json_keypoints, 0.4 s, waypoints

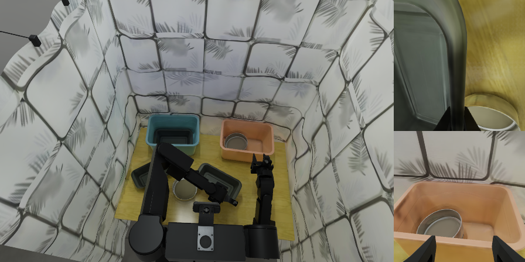R 444 -288 289, 98 1 -19, 1 -100 -1, 50. L 287 -75 148, 35 1 -94, -83 46 -31, 9. Camera -133 39 1378, 55 0 -83, 3 -100 2
{"right": {"points": [325.8, -290.0, 312.2, 443.1, -253.5, 289.5, 444.0, -323.2, 289.1]}, "left": {"points": [245.1, -76.0, 260.3, 275.2, -68.4, 143.5, 299.5, -82.0, 152.5]}}

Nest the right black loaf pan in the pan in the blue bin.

{"right": {"points": [325.7, -289.8, 312.0, 443.1, -253.3, 289.3, 443.9, -323.2, 288.9]}, "left": {"points": [239.6, -76.5, 261.0, 272.4, -71.8, 145.3, 288.9, -81.5, 151.3]}}
